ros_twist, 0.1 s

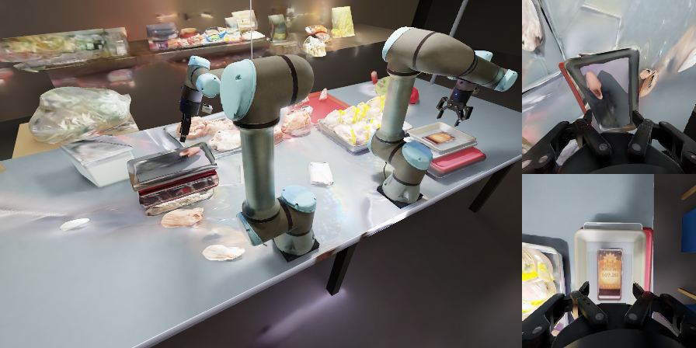R 132 -683 215, 0 1 -100, -100 5 0, 88. L 507 539 258, 0 39 -92, -97 21 9, 83. Camera -483 666 813, 70 -35 -63, -45 -89 0

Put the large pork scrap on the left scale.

right_twist: {linear: {x: 0.000, y: 0.000, z: 0.000}, angular: {x: 0.00, y: 0.00, z: 0.00}}
right_gripper: {position: 0.088}
left_twist: {linear: {x: -0.038, y: 0.031, z: -0.019}, angular: {x: -0.03, y: 0.01, z: -0.03}}
left_gripper: {position: 0.083}
